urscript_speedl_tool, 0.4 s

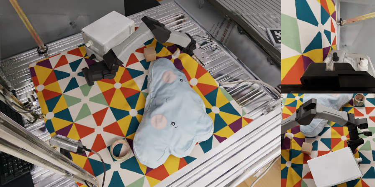R -213 802 664, -58 50 64, -22 -86 47, 0. Camera 869, 1 87 50, 100 -1 0

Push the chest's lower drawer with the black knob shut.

speedl(in_tool([-0.016, 0.003, 0.002, 0.00, 0.00, 0.00]), a=5)
rq_move(255)
